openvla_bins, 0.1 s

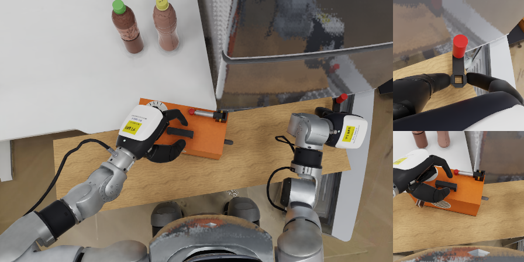R 402 -49 868, 21 -42 88, 97 21 -13, 22, tips -19 102 187, -18 138 194, -18 100 111, -38 101 108, -57 106 101. L -34 6 751, 78 9 62, 11 -99 0, 33, tips 10 98 191, 12 147 196, 12 102 112, 31 108 109, 50 113 101. Camera 891, 0 -21 -98

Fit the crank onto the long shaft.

127 131 128 128 126 116 0 128 128 128 128 128 128 128 128 128 128 128 128 128 128 128 128 128 128 128 128 128 98 128 128 128 128 128 128 128 128 128 128 128 128 128 128 128
